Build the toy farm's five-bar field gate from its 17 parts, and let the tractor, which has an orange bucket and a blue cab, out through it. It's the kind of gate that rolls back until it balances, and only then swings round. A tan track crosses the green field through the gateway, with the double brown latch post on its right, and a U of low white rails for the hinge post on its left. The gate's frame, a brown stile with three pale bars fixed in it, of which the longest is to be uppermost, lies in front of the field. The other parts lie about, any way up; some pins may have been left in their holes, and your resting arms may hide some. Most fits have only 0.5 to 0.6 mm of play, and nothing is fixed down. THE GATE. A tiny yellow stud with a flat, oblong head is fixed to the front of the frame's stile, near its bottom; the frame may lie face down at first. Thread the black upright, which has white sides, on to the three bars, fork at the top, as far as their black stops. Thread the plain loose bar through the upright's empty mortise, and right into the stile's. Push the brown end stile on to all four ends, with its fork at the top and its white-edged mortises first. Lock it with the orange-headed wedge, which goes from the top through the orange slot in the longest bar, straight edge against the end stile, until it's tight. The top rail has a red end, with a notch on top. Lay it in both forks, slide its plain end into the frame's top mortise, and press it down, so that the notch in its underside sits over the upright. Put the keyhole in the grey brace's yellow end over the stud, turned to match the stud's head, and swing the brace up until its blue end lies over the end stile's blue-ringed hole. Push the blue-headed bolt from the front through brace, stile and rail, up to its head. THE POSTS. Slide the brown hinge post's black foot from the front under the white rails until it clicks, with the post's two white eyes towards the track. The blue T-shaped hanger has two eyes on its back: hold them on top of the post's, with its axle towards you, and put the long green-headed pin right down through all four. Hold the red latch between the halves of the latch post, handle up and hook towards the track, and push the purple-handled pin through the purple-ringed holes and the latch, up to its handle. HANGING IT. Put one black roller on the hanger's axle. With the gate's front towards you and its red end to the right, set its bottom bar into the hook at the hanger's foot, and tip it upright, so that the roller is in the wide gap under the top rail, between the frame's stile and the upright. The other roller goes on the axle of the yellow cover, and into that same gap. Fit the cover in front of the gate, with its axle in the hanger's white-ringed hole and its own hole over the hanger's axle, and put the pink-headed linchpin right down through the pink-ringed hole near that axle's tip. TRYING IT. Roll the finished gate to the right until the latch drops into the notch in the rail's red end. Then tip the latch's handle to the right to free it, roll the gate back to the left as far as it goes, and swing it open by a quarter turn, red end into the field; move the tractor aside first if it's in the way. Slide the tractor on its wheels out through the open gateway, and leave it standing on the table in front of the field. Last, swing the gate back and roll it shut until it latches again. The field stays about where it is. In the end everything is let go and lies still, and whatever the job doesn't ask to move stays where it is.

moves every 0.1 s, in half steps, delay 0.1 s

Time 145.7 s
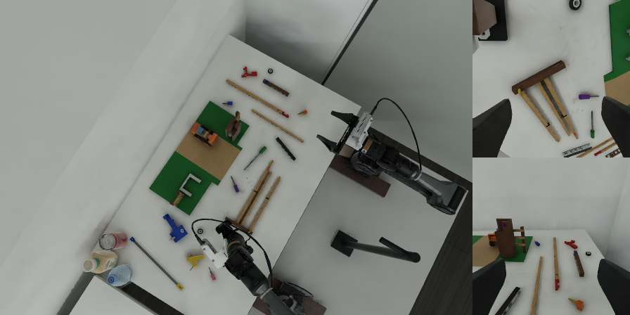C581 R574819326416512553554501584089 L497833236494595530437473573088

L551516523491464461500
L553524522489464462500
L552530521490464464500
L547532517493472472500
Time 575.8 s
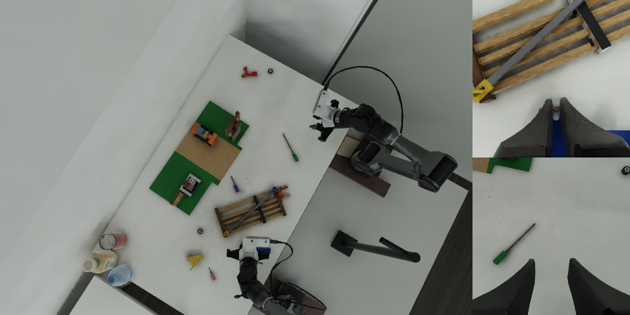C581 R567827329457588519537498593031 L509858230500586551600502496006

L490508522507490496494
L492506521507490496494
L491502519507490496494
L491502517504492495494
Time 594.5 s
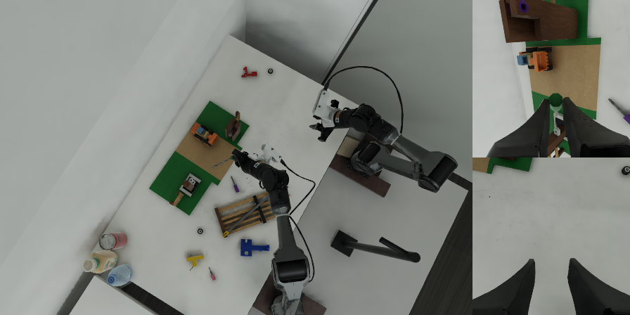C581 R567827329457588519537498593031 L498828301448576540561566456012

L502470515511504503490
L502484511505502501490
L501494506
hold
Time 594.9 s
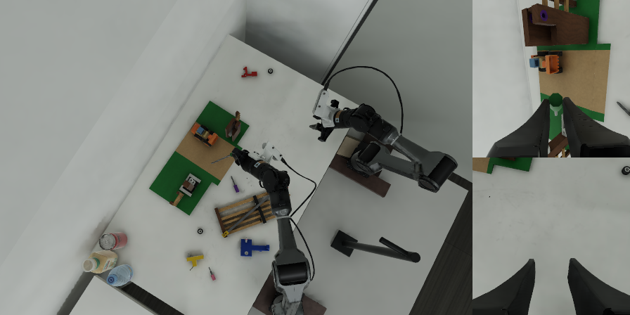C581 R567827329457588519537498593031 L498822303448572545560569459012

hold
L500504500
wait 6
R490500492499492498500 L484494496508488493490
R482500485496486498500 L468486489515476486490
R465496479495474496500 L459480485521466481490
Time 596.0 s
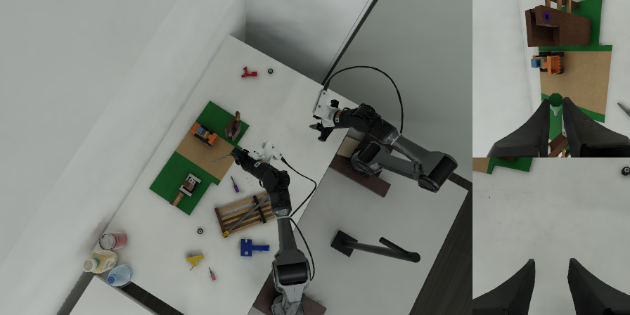C581 R567827329457588519537498593031 L498822303447572545562569462012

R450494474495466496500 L453476479524460477490
R436492466495456496500 L455474475525460476490
R427490459496452498500 L456474473525458476490
R425492451496448498500 L458472472527458475490
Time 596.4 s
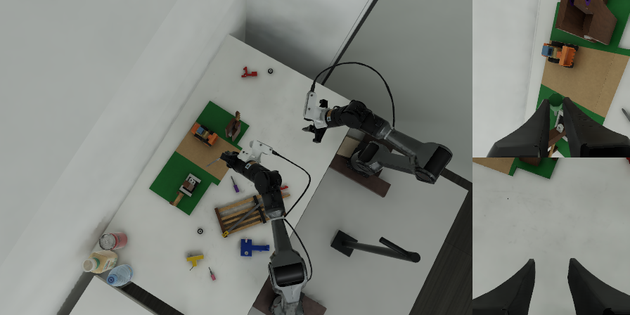C581 R560825327456589511522499597031 L491819301446572544573566481012

R424494445495448499500 L458468472528458477490
R426496441495448499500 L460468472528460477490
R428496438495448499500 L462468471526462478490
R453498451496464500500 L475476477519474484490
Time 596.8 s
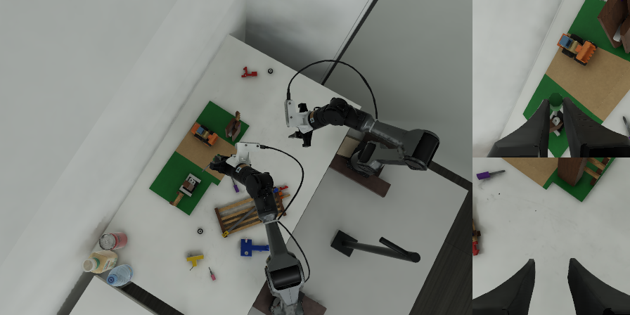C581 R545824320456590495491501600031 L482815297444572541581557511012

R457498446494464501500 L475478477519474484490
R452498438494460501500 L473476479522470482490
R461496446494468501500 L477480481519474484490
R462496439494464501500 L475478477520474483490
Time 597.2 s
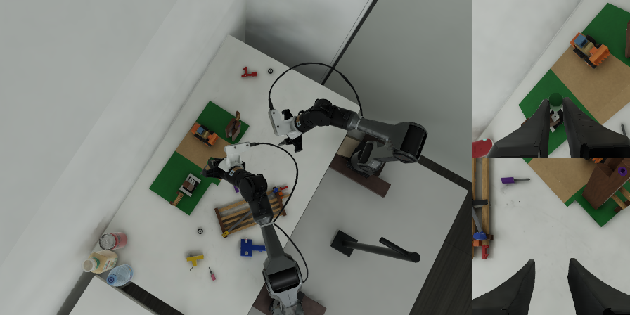C581 R536825314457589485471502596031 L477812294443572540582549529012

R458498432492462502500 L474476476520472483490
R466496439494466501500 L479478480520476486490
R467498431493464504500 L476478479520474486490
R464498424493460504500 L475476477523472484490
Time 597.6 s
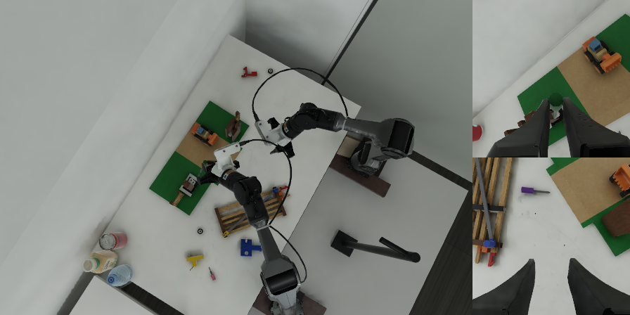C581 R529827307460589477455503589031 L473809291443572539580539545012

R471496431493466504500 L479480480520476486490
R471496424490464503500 L478478478521474485490
R472496417490462503500 L478478478521474485490
R479494424490464503500 L479480480520476486490
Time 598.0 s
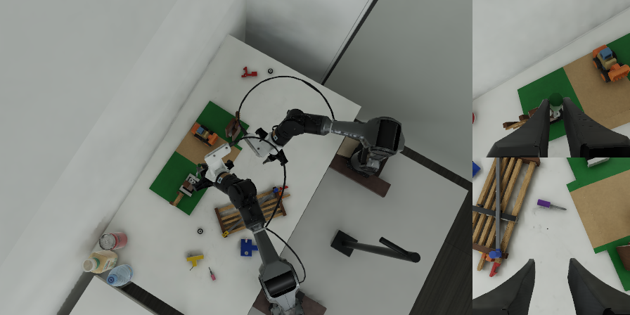C581 R521829298464588469440504580031 L469807288442572538575529560012

R482494418489462504500 L478480478521476485490
R482494411489460504500 L477480476523474484490
R485492416490464506500 L481482479521476485490
R488492409490464506500 L481482483521478488490
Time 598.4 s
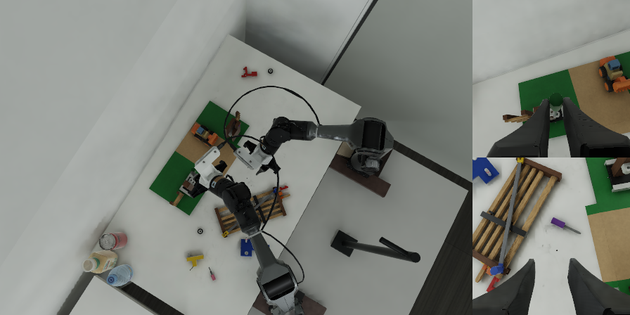C581 R515833289469586460426504567031 L464805284442573537567517573012

R491492406488462507500 L482482485522478490490
R492490412487464505500 L486484488520482491490
R496490407487462505500 L487488489518484492490
R500490402487462505500 L490496492515488494490
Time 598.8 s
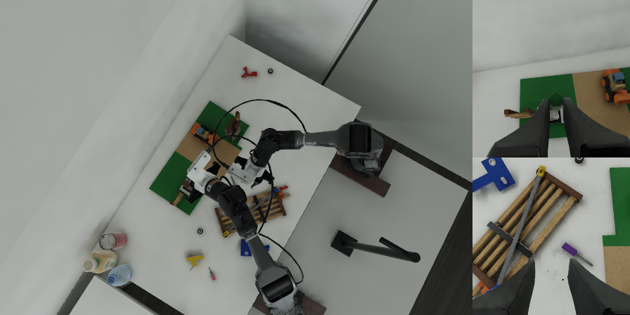C581 R510837277474584453415503553031 L461804281441572536558507581012

R504486405487464505500 L491500493513490495490
R508486403485462506500 L496502498509496495490
R511486401483462507500 L498502501505498497490
R513486400483462507500
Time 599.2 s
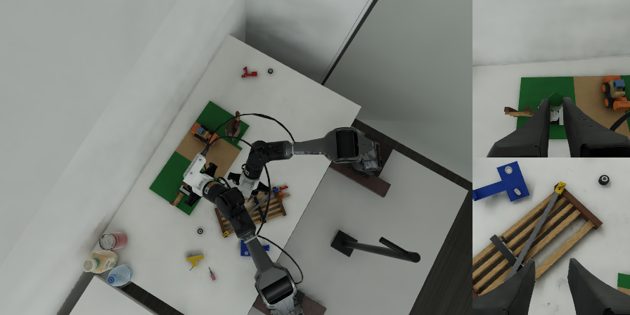C581 R507842265481582447407502537031 L460803280441572536553501585012

R518486397482462506500
R520484396482462506500
R522482396482462506500
R524470423484472505500
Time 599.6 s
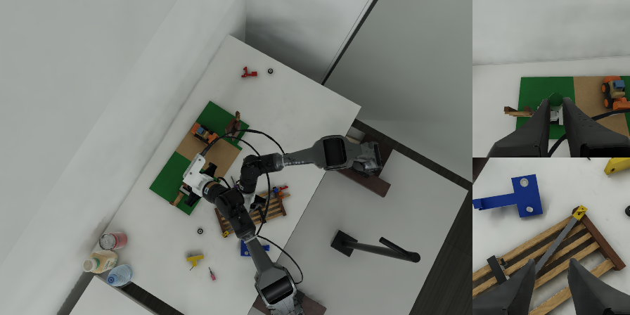C581 R505848252488580441402501521031 L459803280441572536552501585012

R528468430484476505500
R529464434484476505500
R527464435484478505500
R526462438485480502500
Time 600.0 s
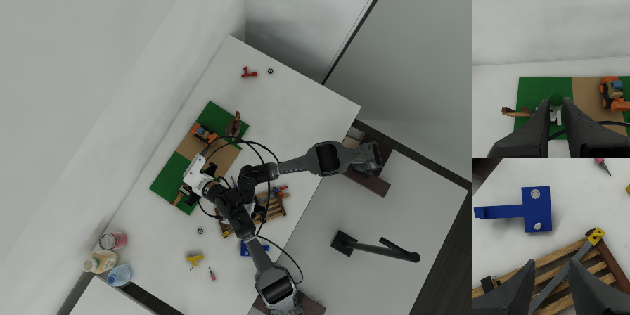C581 R506852244493578438400499510031 L460804281441572537553500585012

R527456447487482501500
R523454456488488503500
R522454462488490503500
R519456466488492503500
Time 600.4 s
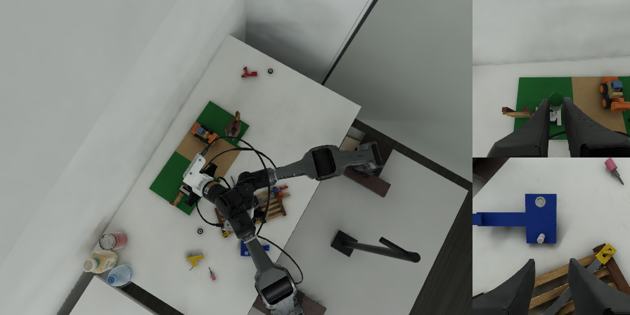C581 R506855239496577437400498505031 L460803280441572537553500585012

R516458465488494503500
R515456466488494503500
R514454464488494503500
R514450469489494502500
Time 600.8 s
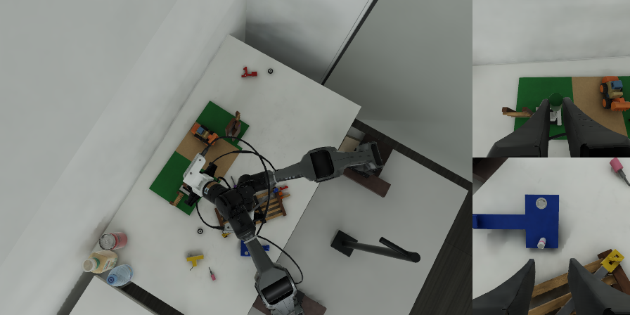C581 R507858237496577436400498504031 L460803280441572537553500585012

R514446473490496503500
R515442475489496502500
R516440479489496502500
R517440478489494502500
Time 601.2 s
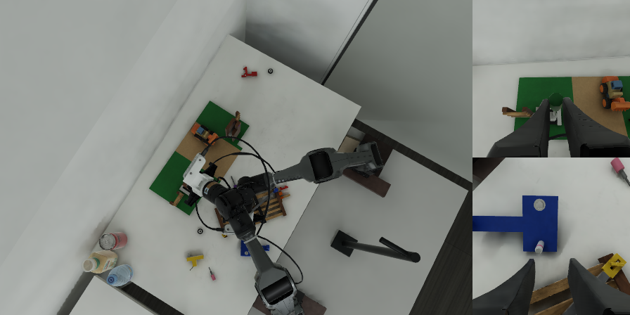C581 R506858236496577436400498504031 L460803280441572537553500585012

R517440478489494502500
R517446481489494502500
R515460486493496500500
R510480494
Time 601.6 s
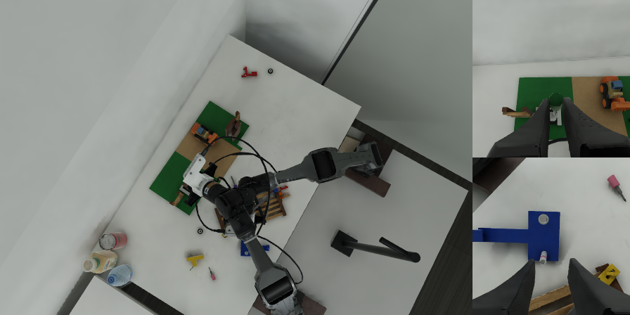C581 R507853234496575433400497503031 L460803280441572537553500585012

R506494499
hold
hold
hold
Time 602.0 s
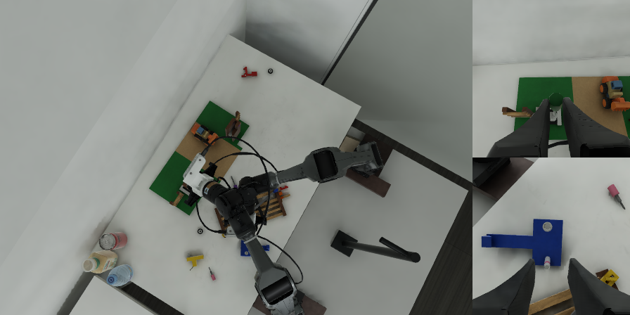C581 R508851233497574433400497502031 L460803280441572537553500585012

hold
R502516496
R506530490499502498500
R504528491
R498530489
R495532491501504502500
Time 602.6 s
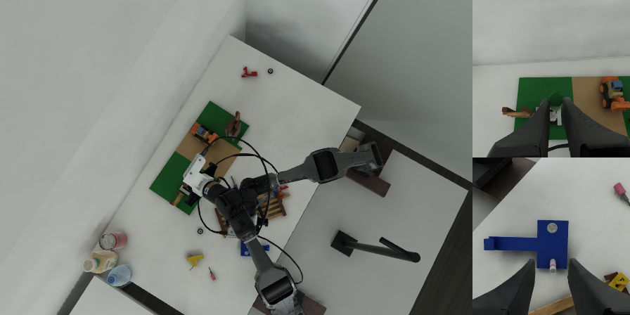C581 R510853232498573432400499502031 L460803280441572537553500585012

R495534491
R496530493
R496528493
R493528492
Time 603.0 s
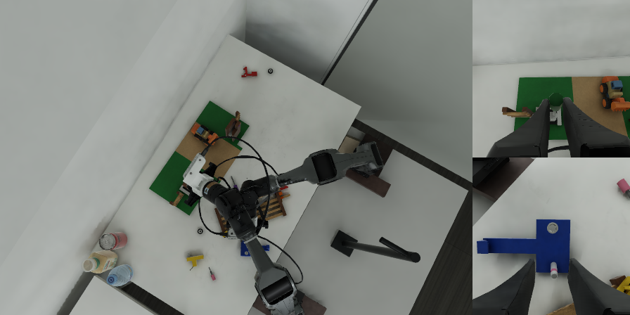C581 R510856230497573432400499503031 L460803280441572537553500585012

R493528492
R493528492
R492520495
R492514498
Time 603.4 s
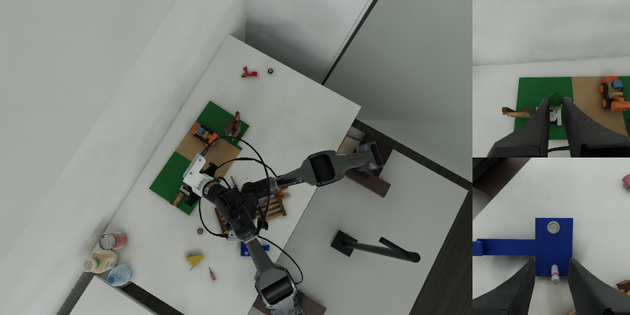C581 R510859229497573432400500504031 L460803280441572537553500585012

R493510500
R493510500
R493510500
R493510500502500503469
R494506501501500502469
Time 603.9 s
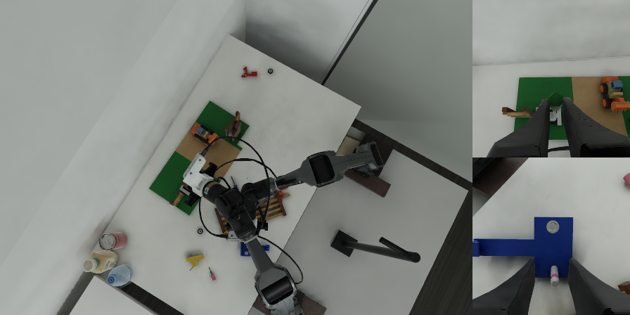C581 R510860229497573432400499504024 L460803280441572537553500585012

R496502500501500502484
R496500500501500502495
R498500501501500502495
R498500501501500502495
